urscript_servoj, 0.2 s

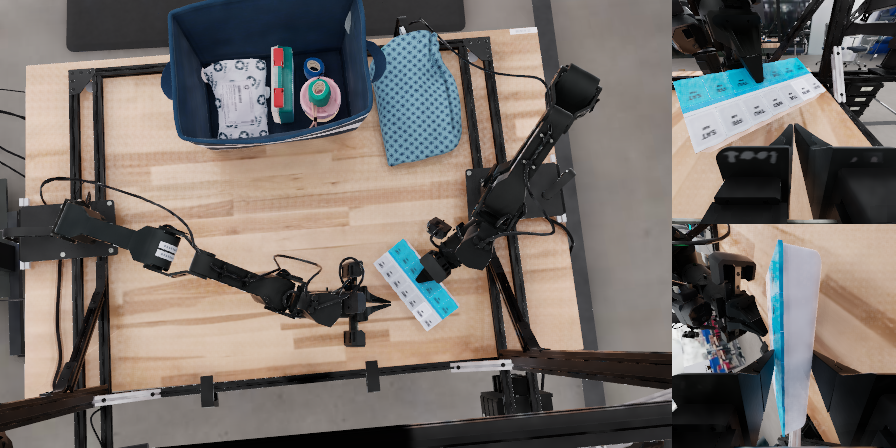R joints 54 48 12 -6 15 103, -175 -275 82, -41 64 -65, 35 -55 -76, 39. L joints -25 149 107 20 -19 -7, -227 -184 63, -5 -93 -35, -100 6 -1, 0. Camera -298 -73 1479, 18 -2 -98, -9 -100 0
servoj([0.9438, 0.8403, 0.2113, -0.1102, 0.2693, 1.8054]) # right
rq_move(131) # right
servoj([-0.4291, 2.6057, 1.8672, 0.3564, -0.3386, -0.1303]) # left
rq_move(255) # left

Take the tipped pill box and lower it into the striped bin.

servoj([0.9774, 0.7508, 0.3414, -0.2970, 0.3317, 1.9861]) # right
rq_move(255) # right
